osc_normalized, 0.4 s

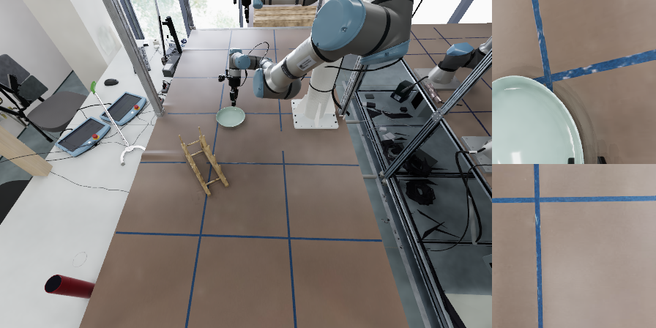R 428 -888 192, -5 -4 -100, -1 -100 4, 88. L 504 -59 36, 8 41 -91, -16 -89 -42, 25. Camera 360 1110 1013, 4 -57 -82, -100 -3 -3

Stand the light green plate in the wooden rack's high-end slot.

[0.000, 0.000, 0.000, 0.000, 0.000, 0.000, -1.00, 0.003, 0.011, -0.020, 0.000, 0.000, 0.000, 0.53]
